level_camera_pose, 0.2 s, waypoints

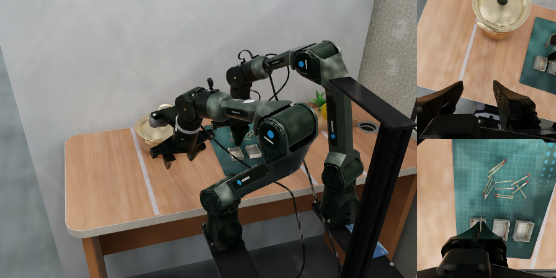R 90 693 1062, -2 100 2, 96 1 29, 1. L -75 622 869, -20 92 33, 85 0 52, 60. Camera 734, 0 54 84, 100 0 0
R522673515498600502596501529001 L481656467480592533585500552060

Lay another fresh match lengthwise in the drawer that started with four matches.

R521672512496600503597503524000 L481656467480592533586500552060
